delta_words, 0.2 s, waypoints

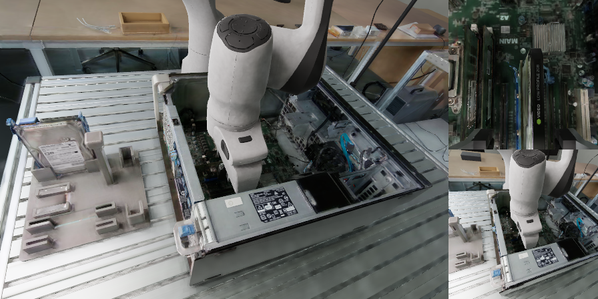R 67 390 309, 9 100 3, 32 0 -95, 50. Camera 478, 12 74 66, 99 -16 0

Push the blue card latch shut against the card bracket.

R up 3 tipaway 0 close 1
